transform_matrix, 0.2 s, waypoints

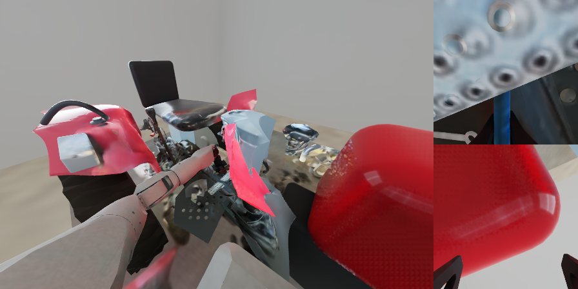R 392 -215 597, 81 0 -59, 27 89 37, 89. L 649 380 99, 3 -36 -93, -78 57 -25, 12. Base. Head 33 35. Camera 111 79 799, 69 45 -57, 54 -84 -1
right matrix: -0.527 0.271 0.806 0.392 0.462 0.887 0.004 -0.215 -0.713 0.374 -0.593 0.597; gripper: 0.089
left matrix: -0.625 -0.780 0.035 0.649 -0.736 0.573 -0.361 0.380 0.262 -0.251 -0.932 0.099; gripper: 0.012
base: 0.000 0.000 0.000
head: 0.571 0.612

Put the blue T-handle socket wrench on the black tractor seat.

right gripper: 0.090
left matrix: -0.625 -0.772 0.117 0.648 -0.749 0.550 -0.368 0.385 0.219 -0.318 -0.922 0.095; gripper: 0.000
base: 0.000 0.000 0.001
